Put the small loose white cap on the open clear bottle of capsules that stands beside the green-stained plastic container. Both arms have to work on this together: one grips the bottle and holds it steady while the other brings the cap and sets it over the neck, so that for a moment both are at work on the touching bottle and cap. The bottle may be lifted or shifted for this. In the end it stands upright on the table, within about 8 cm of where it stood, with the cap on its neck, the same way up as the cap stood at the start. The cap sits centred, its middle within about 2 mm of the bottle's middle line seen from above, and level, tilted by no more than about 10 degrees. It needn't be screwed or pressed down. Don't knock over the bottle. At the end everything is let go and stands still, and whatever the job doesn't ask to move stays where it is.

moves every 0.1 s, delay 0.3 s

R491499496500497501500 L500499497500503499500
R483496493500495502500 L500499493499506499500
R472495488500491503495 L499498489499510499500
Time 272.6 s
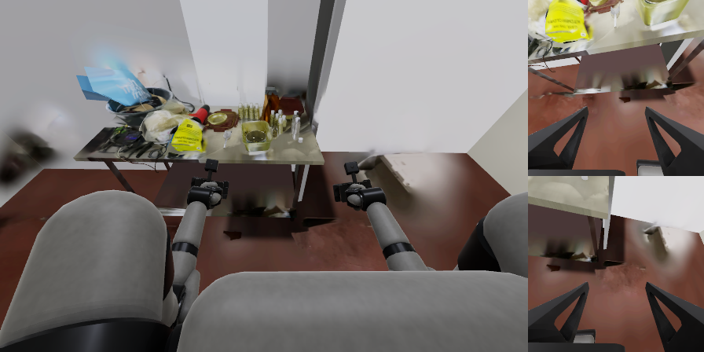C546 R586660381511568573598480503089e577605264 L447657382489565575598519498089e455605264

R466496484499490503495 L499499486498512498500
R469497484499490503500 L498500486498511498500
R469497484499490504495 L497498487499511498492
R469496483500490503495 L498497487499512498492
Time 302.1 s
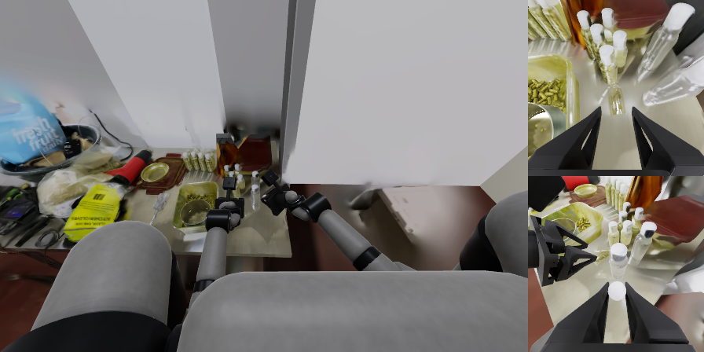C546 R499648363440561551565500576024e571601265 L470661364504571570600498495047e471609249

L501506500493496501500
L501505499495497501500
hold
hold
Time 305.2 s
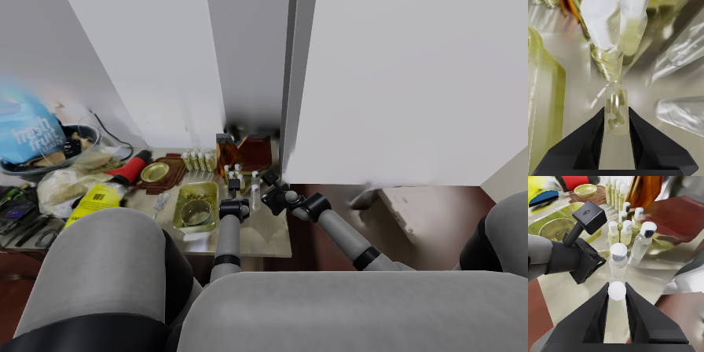C546 R499648363440561552565500576024e572601265 L471672370497579562600500505033e478607261

hold
R502499502500498500500 L500494491
R504498504500496500500 L501488481500502500500
R507496507500492500500 L505487471500506500500
R509496508500491500500 L509492463499510499500
R512496510500492499500 L508494464498510500500
R514493513500489499500 L506497476499513500500
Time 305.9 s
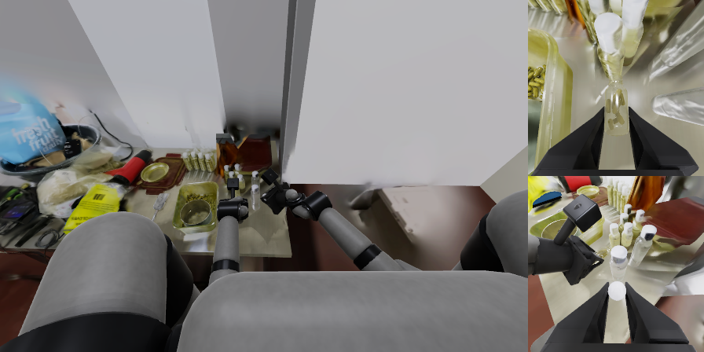C546 R498647363437561548561500579024e573599267 L471667365498578563600500502033e476608255

R517491515500485500500 L507498487499518500500
R523489520501483499500 L505496492500520501500
R522489519501483499500 L506494494500521501500
R518489516500485499500 L507494494501521500500
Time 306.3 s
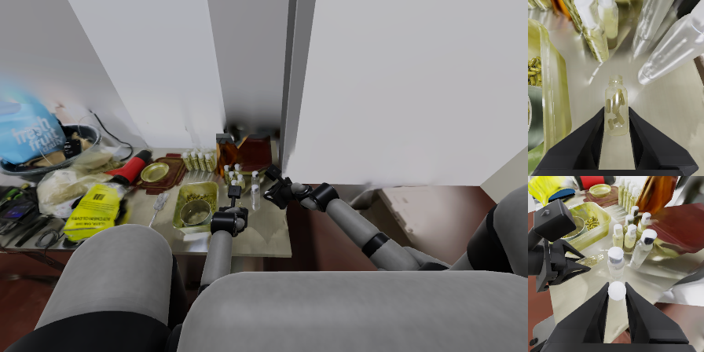C546 R502645366430561537547501588024e577594273 L474666355510579561599499484033e468609245

R516490514500487499500 L506494494501520500500
R512493511501490499500 L507494494501520500500
R510495509501493500500 L508494495500520500500
R503496505501496500500 L507495495500521501500
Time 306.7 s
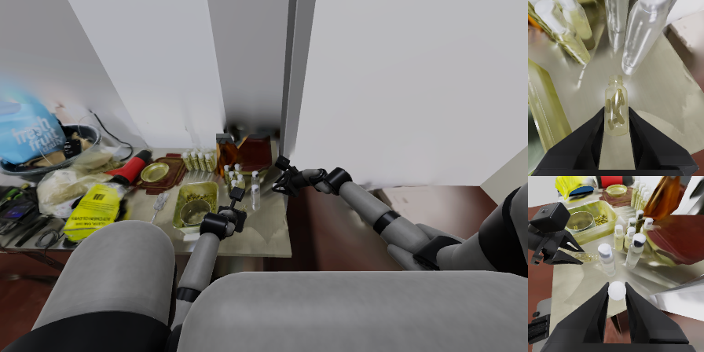C546 R510642372424562520527502596024e580588281 L476664352526579556591500458033e454606244

R502498503 L507495495501521501500
R501498502 L505498494501520500500
L503501493499520501500
L503502493499520501500
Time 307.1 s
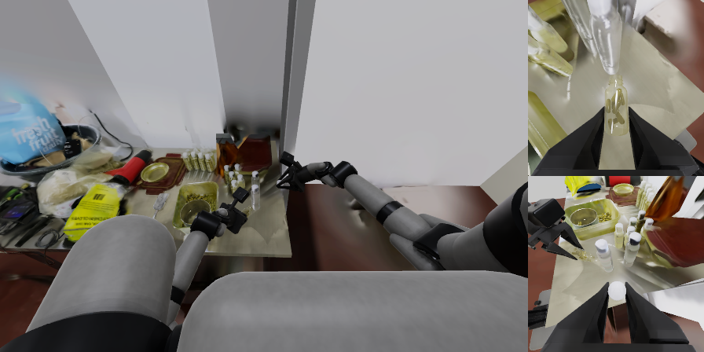C546 R512641374424562517522501597024e580585284 L480662350541578547575500434033e443601245

L503500496500520501500
L501504495500519501500
L503507494500520501500
L502510494500520501500
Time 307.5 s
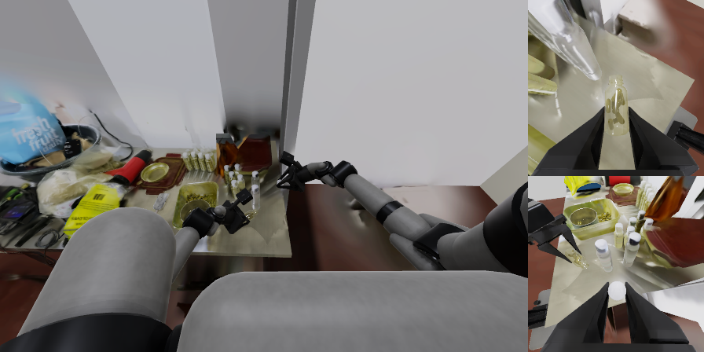C546 R512641374424563517522501598024e580585284 L483662348554578532551500414033e435595250

L500511496500520501500
L498512498500519501500
L499511500500519500500
L502510500500516500500
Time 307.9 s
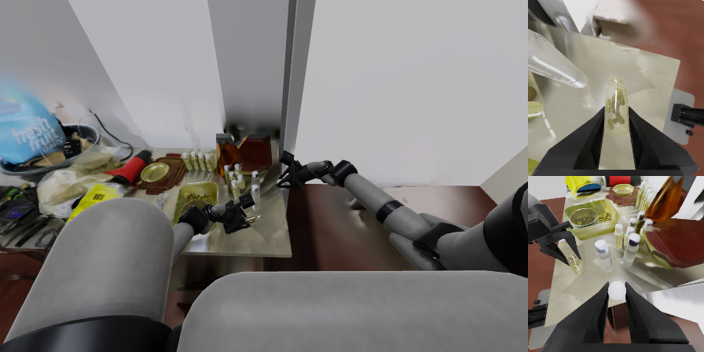C546 R512641374424562517522500598024e580585284 L484665346560578518529500404033e433592256

L503508501500514500500
L503509500500508499500
L503510500
L503507500500500500514
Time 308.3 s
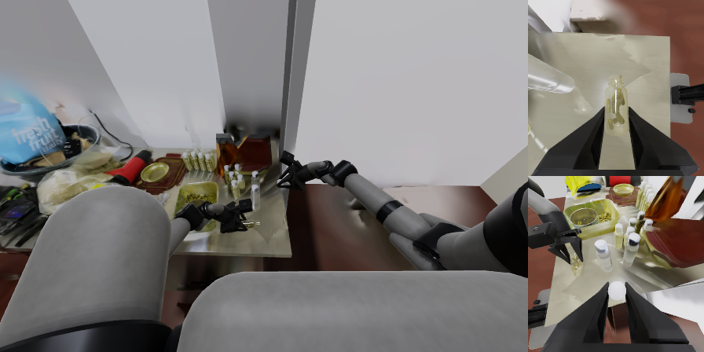C546 R512641374424562517522500598024e580585284 L482670345561579504506501400033e434591262

L502503499500500500512
L501501500500500500509
hold
hold
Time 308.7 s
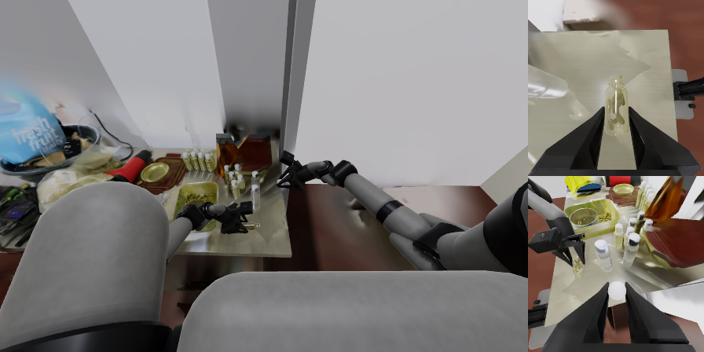C546 R512641374424562517522500598024e580585284 L483672345562579502503500400044e436591265

hold
L501501500500500503500
L501500500500500506500
L503499499500500512500
L502497501500500516500
L501496502500500517500
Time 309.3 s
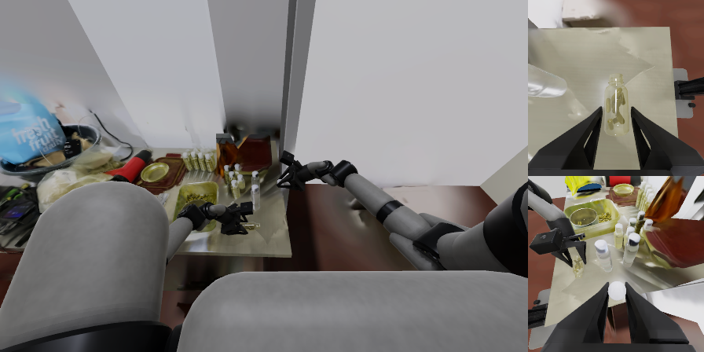C546 R512641374424562517522500598024e580585284 L483673345559581502504500400044e436591265

L501496502500500517500
L501496501500501518500
L502496501499501518500
L504495502500500517500
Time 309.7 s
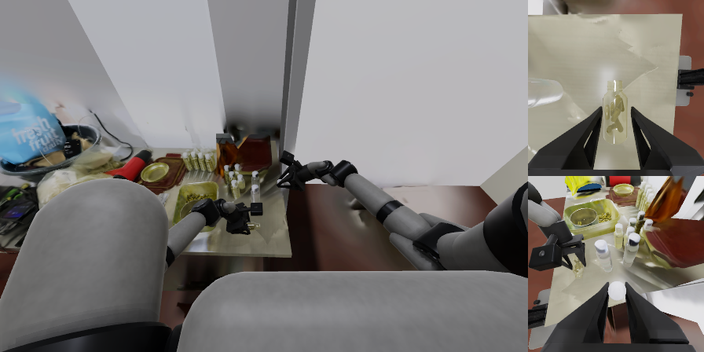C546 R512641374424562517522500598024e580585284 L484673345535594502504500400044e436589267

L505494504500500517500
L505496503500501517500
L504497503500500517500
L500500502499499517500
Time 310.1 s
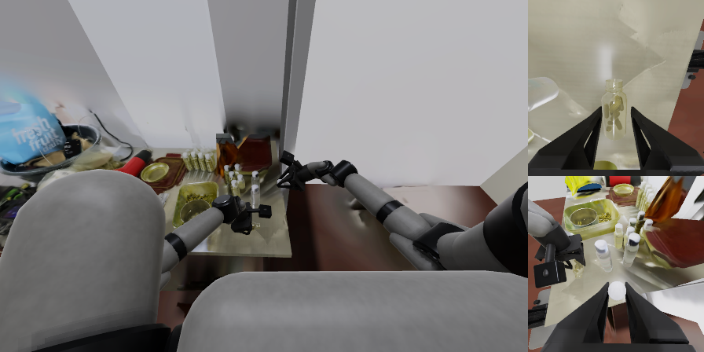C546 R512641374424562517522500598024e580585284 L484672344513599501504500400044e439587272

L501501501499500517500
L502500502499500516500
L503499502499500514500
L502499502500500510500
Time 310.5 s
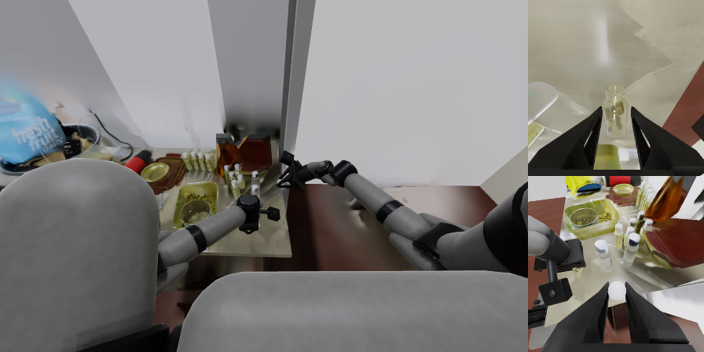C546 R512641374424562517522500598024e580585284 L484673345488599500503500400044e446586279

L501499501500500507500
L500500500500499504500
hold
hold
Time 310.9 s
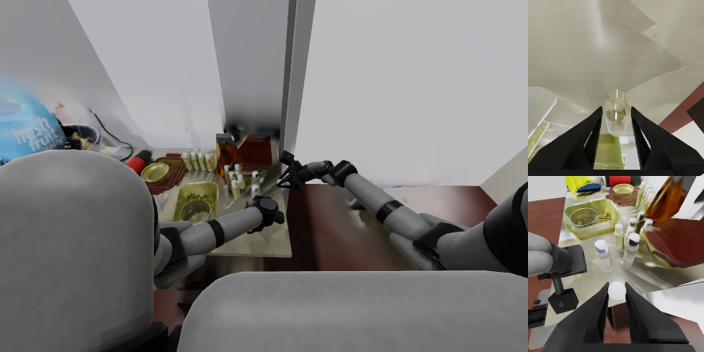C546 R512641374424562517522500598024e580585284 L484673345472596500503501400044e453585284

hold
hold
hold
hold
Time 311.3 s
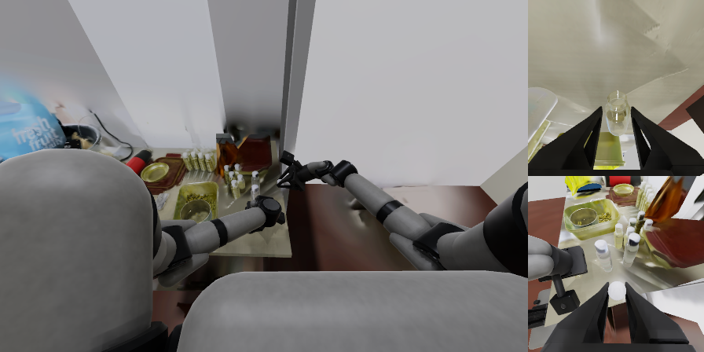C546 R512641374424562517522500598024e580585284 L484673345471596499504501400043e454585284

hold
L500500499500500500492
L500500499500500500492
L500500499500500500485
L500500500500500500485
L499500500500500500485
L500500500500500500485
L500500500500500500492
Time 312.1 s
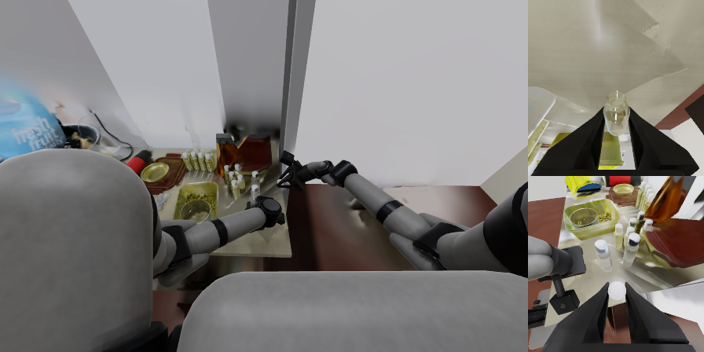C546 R512641374424562517522500598024e580585284 L484673345471596499504500400033e454585284

L500497500501500498492
L499493500502499496492
L497486501503497492490
L493481502504495490490
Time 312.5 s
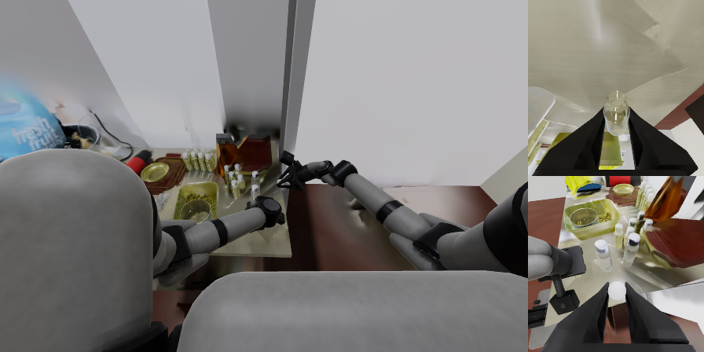C546 R512641374424562517522500598024e580585284 L485673345472596500503501400033e453585284

L490483504506494487490
L491488503507493486490
L492495499506493485490
L495496497505494484490
